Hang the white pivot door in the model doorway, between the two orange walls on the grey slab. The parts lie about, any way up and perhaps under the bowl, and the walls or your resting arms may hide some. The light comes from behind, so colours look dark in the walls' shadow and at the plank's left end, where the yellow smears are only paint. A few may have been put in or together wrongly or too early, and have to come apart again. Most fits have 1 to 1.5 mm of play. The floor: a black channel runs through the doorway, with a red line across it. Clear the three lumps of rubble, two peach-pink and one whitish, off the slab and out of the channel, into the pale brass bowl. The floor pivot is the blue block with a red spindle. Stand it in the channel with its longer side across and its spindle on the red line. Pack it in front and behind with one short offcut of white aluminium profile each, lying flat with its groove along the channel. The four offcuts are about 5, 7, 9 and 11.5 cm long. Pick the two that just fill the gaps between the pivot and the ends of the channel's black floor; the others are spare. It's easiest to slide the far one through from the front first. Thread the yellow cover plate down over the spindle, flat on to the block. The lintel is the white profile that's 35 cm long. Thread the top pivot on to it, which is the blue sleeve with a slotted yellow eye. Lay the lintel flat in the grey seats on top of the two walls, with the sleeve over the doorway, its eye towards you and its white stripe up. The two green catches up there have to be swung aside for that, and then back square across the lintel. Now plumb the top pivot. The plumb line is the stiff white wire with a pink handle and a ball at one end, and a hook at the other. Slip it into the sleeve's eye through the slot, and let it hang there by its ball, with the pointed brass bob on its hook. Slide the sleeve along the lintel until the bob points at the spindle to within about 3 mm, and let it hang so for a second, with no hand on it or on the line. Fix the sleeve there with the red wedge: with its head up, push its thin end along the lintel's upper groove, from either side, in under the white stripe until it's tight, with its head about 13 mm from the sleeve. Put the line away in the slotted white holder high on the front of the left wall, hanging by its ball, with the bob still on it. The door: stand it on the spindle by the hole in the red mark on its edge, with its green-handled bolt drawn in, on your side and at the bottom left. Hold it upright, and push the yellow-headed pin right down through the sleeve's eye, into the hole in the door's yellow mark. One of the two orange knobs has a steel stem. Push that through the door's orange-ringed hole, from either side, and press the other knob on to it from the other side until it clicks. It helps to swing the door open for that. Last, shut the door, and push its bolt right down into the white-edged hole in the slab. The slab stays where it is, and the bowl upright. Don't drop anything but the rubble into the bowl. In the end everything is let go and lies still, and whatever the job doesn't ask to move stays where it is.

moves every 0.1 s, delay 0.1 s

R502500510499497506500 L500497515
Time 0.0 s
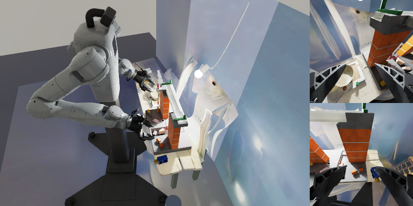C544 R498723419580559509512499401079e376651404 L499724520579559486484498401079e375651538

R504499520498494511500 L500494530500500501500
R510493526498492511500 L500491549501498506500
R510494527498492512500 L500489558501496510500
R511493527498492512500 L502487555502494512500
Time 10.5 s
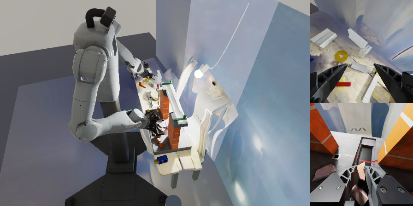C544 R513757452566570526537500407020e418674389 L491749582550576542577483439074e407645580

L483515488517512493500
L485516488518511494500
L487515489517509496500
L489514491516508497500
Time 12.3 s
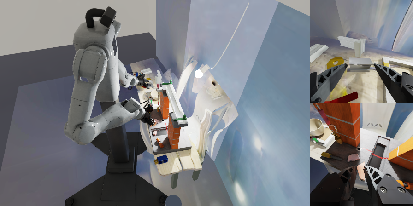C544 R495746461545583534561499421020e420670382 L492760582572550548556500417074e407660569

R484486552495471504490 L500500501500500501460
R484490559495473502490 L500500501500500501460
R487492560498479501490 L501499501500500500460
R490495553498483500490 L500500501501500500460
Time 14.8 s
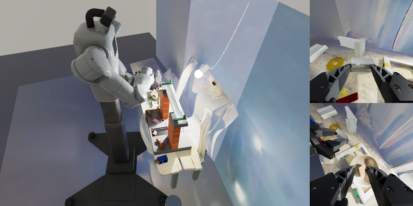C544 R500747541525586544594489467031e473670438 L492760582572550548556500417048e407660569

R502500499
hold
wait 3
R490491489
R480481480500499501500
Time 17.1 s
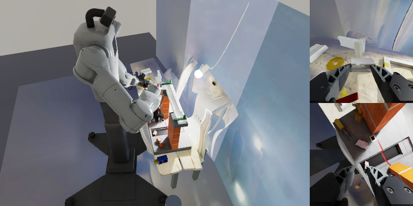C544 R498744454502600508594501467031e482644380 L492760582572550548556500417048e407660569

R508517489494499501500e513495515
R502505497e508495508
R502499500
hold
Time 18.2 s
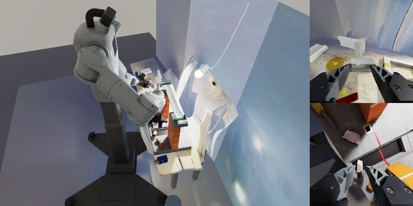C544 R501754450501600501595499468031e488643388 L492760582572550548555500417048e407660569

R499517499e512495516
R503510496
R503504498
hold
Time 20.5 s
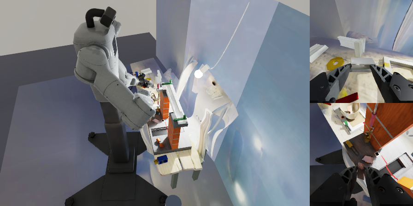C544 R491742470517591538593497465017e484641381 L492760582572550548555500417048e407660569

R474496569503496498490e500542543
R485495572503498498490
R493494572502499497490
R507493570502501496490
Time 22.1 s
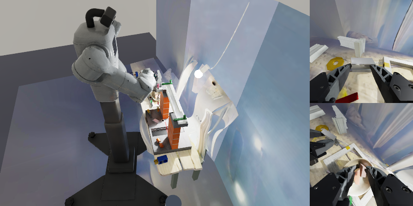C544 R507750541534583544589486458029e481662442 L492760582572550548555500417048e407660569

hold
R497489499
R494480497
R496485498e500504489
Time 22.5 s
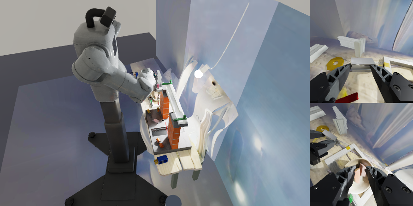C544 R507747540534583543589485457029e481662441 L492760582572550548555500417048e407660569

R500495499e497504495
R498501499
R498501500
hold
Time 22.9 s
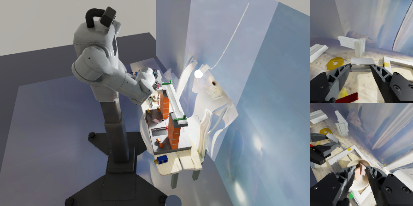C544 R506744540534583544589486457029e481663438 L492760582572550548555500417048e407660569

hold
hold
R487495490500499501472
R474490481499499501472
R465490464499497503485
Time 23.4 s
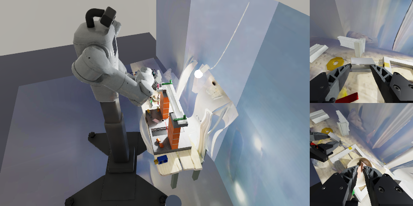C544 R503743537534583543589485458008e482663434 L492760582572550548555500417048e407659569

R460492453499496505500
R466497442498497505500 L498486499
R468498441498497505500 L496472497
R477499436499501505500 L495471490494497502490
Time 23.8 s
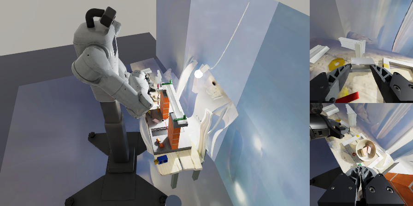C544 R489740518527586543592490462000e481665415 L492756582572550549556501417048e407657571

R485498434500504505500 L493477484487493503490
R497499432501509504500 L491481475480489505490
R505499433502512503500 L488485469476487507490
R510500432502516502500e467483440 L488485462476486506490
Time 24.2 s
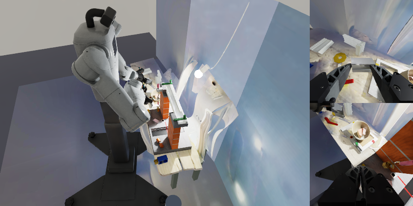C544 R485740492526587542589496454000e476660391 L487748575561565544567487427048e405647578

R513500432502518501500e461481445 L487486460476486506490
R511500432502521502500 L488488454475486506490
R511499432502522501500 L490489452476486506490
R511499432502523499500 L492492446475486507490
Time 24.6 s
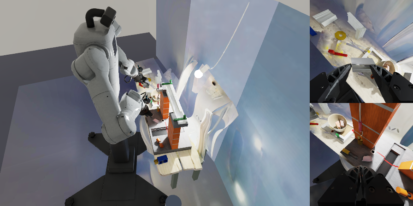C544 R490739465535586537573499432000e463651370 L481744557545585528583473451048e402643579

R510499432501524499500 L494494443475486506490
R509498432500523499500 L499495440477486505490
R509498432500522498500e466472478 L500498437478487506490
R508498431500521498500e468471482 L503500434480488505490
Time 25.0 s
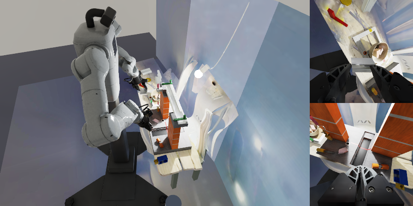C544 R496738438548584525546500411000e451640358 L477743533532595505593470480048e398649572

R506499432501520498500 L504501435482489504490
R505499442500516498500 L503502434484491504490
R504499452500513498500 L503503435486492504490
R502499475500507499500 L505503434488493503490
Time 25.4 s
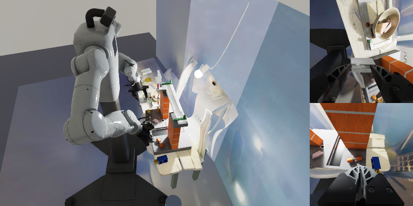C544 R499737413556582513522500402000e441629352 L478743506526595485596474501048e398662559

R500500491 L506504434489494503490
L511504434490496502490
L515505436492496502490
L524505440494497502490
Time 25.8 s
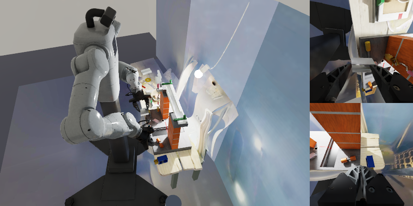C544 R499737409557582510518500402000e440627352 L481745480525593474597478513048e402673543

L531506442495498501490
L541507450497499500490
L545509455
L542510467
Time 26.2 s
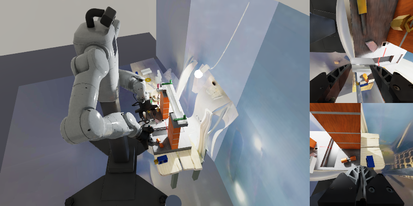C544 R499737409557582510518500402000e440627352 L495748458524592469597481517048e415682527

L533510475e529504469
L518506488e513501482
L506501497
hold
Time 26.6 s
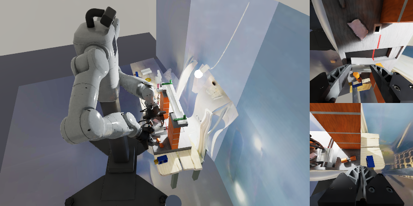C544 R499737409557582510518500402000e440627352 L505751450524592469597481517048e426684516

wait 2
L502509501499499501490
L504517502499499502490
L503517502500500503490
L503513501500500503490
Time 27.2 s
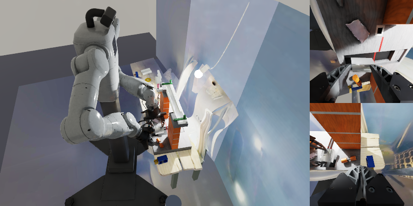C544 R499737409557582510518500402000e440627352 L506755450522592468597483518048e426684515

L502507498
L502503497
L501503497498500501490
L501506499497500502490
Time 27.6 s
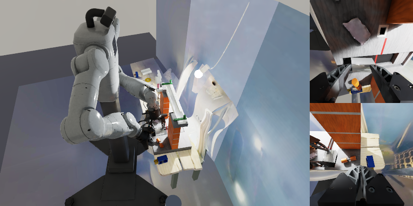C544 R499737409557582510518500402000e440627352 L506758450520592468597485518048e428684514

L501505501
L501501501
hold
hold
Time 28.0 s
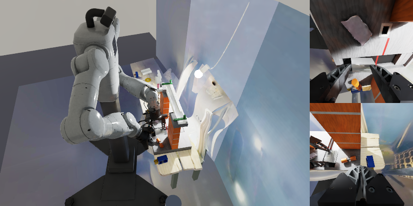C544 R499737409557582510518500402000e440627352 L506759449519592465598487518048e429684514

hold
hold
L500501501500500501514
L500501501500500501507
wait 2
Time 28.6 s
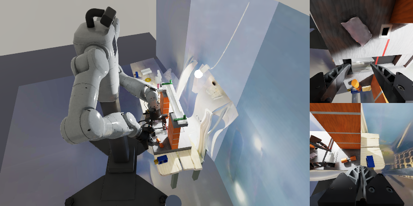C544 R499737409557582510518500402000e440627352 L506759450518592466598488518055e429684514

hold
hold
L499492500
L497485500
L496481499
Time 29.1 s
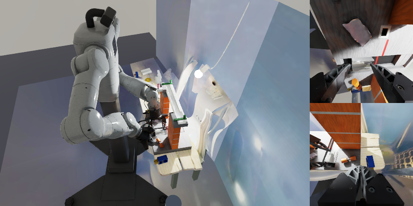C544 R499737409557582510518500402000e440627352 L506757450517592466598488518055e429684515

L495481500
L497488500
L499495499
hold
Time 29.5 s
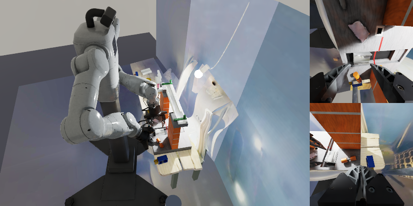C544 R499737409557582510518500402000e440627352 L505752450518592466598488518055e427684517

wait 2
L484498508500502501500
L470496517500504502500
R500507515500500501500 L459495530499505504500
R500513530500500502500 L454493538499506505500
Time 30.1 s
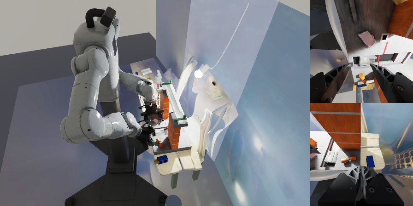C544 R499737410557582510518499402000e441629352 L497751455514593465598490514055e422683523

R499520549501499503500 L459494550500506505513
R498525557500499504500 L465493553499506505513
R498526563500499504500 L475494560500505504508
R498526563500499503500 L480494563500505503500
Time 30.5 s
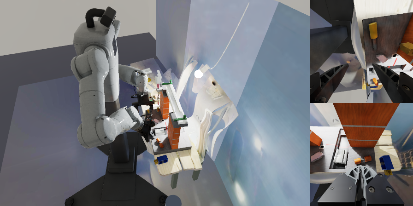C544 R499746428553584509518499402000e448645360 L480748475503593462600498505067e411678540

R498523551501500503500e506544535 L487495566501506502500e493476551
R498519540501500503500e501533529 L492496568502506502500e499474551
R499511519 L498497569502506501500
R499504507 L499498568502506501500
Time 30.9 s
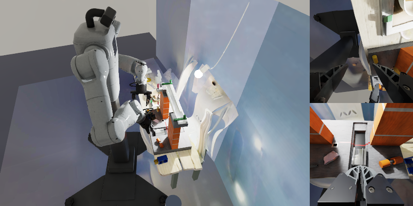C544 R498754447550586510518500402000e452661372 L475746501496592462600502495067e408668558

R500507498 L500499569503507500500
R501512499 L502499569503507500500e508468538
R501514499 L502500569503507499500e511466537
R500514500 L502501571504509498500
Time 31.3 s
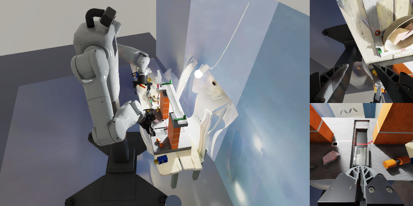C544 R499757448549586510518501402000e452663374 L475745527492593464599502484067e409657572

R510509501500501496500 L500501569504509498500
R520504503501502491500 L502501569504509497500
R525502505502502489500 L501502568505510497500
R525503505502502489500 L500502569506511496500e507478514
